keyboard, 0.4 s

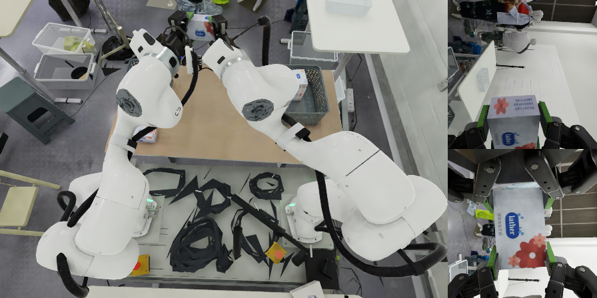R -32 488 615, -32 15 94, -1 -99 15, 55. L -98 491 630, 34 14 93, -1 -99 15, 62. Camera 1069, 0 91 42, 100 0 0

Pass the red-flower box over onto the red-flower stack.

R> w1 x33 L> f1 x47
